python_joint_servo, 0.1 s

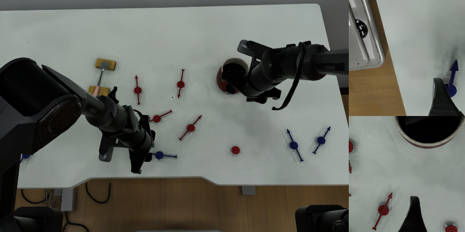R joints 18 117 -54 11 20 26, 331 -161 127, 17 17 -97, -27 -94 -21, 51. L joints -40 131 -48 -50 11 -74, 206 75 39, -4 -18 -98, 99 -15 -1, 29. Camera -1 5 855, 35 0 -94, -2 -100 -1
right.servo_j([0.306, 2.049, -0.934, 0.197, 0.356, 0.453])
right.gripper.move(0.051)
left.servo_j([-0.700, 2.286, -0.837, -0.871, 0.191, -1.285])
left.gripper.move(0.029)

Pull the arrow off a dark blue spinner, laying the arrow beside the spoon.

right.servo_j([0.341, 2.046, -0.917, 0.187, 0.328, 0.445])
right.gripper.move(0.052)
left.servo_j([-0.691, 2.338, -0.827, -1.141, 0.142, -0.997])
